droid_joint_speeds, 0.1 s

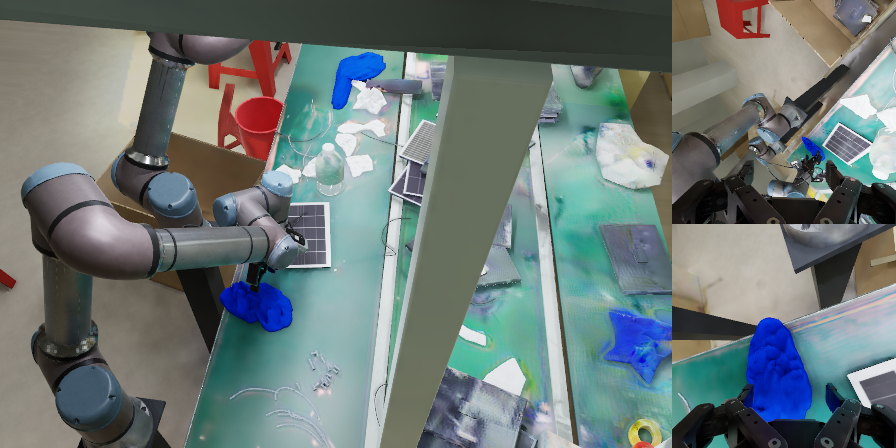R joints 137 -69 107 -109 -97 65, 249 143 54, -13 -32 -94, 27 90 -34, 88. L joints 149 -56 43 -20 -101 123, 164 701 398, -26 -81 -53, 73 19 -65, 87. Camera 543 -616 1320, -8 61 -79, 99 13 0

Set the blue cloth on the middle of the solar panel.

[0.00, -0.01, 0.02, -0.03, 0.01, -0.04, 0.00, 0.00, 0.00, 0.00, 0.00, 0.00, 0.00, 0.00]
